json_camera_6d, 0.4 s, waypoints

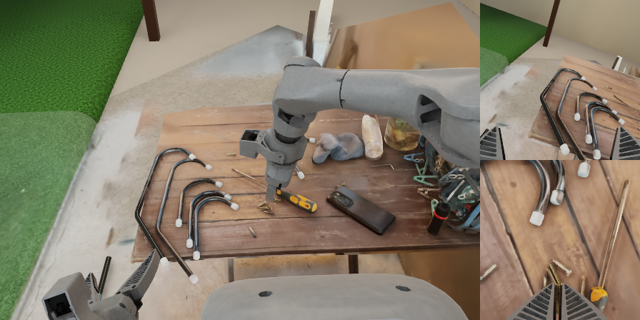R 78 95 991, -8 62 78, 34 -72 61, 4. L -215 199 728, -3 -31 95, 93 -35 -9, 119. Camera 769, -3 -76 -65
{"right": {"position": [0.078, 0.095, 0.991], "rotation": [-0.939, -0.309, 0.154, 0.336, -0.720, 0.607], "gripper": 0.004}, "left": {"position": [-0.215, 0.199, 0.728], "rotation": [-0.365, -0.883, -0.295, 0.931, -0.354, -0.090], "gripper": 0.119}}

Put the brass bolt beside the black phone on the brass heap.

{"right": {"position": [0.066, 0.101, 0.997], "rotation": [-0.937, -0.312, 0.155, 0.339, -0.713, 0.614], "gripper": 0.000}, "left": {"position": [-0.215, 0.199, 0.728], "rotation": [-0.365, -0.883, -0.295, 0.931, -0.354, -0.090], "gripper": 0.119}}
